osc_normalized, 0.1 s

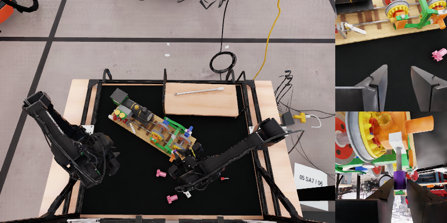R -86 -23 125, 59 57 -57, -69 72 0, 13. L -104 231 216, 35 -50 -79, -72 -69 11, 24. Camera -297 6 1043, 41 1 -91, 1 -100 -1

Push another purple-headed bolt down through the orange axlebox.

[-0.001, 0.000, -0.010, 0.000, 0.000, 0.000, 0.85, 0.000, 0.000, 0.000, 0.000, 0.000, 0.000, 0.44]
